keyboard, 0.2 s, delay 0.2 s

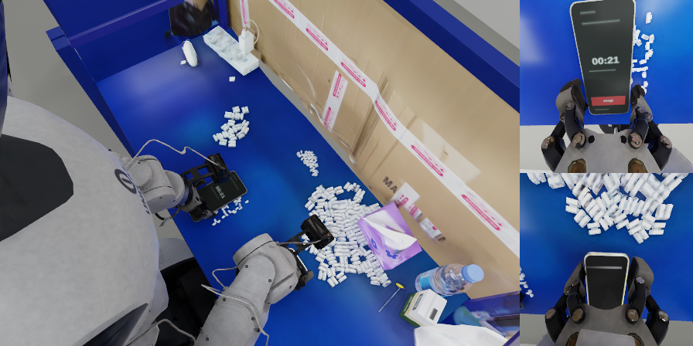R 79 826 156, 29 93 22, 58 1 -82, 78. L -146 841 324, 30 93 22, 49 4 -87, 79. Camera 855, 0 90 44, 100 0 0

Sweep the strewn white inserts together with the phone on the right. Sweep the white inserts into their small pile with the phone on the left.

R> d30 r1 s40 e2 x41 L> a6 r8 w3 k1 e5 l1 x40
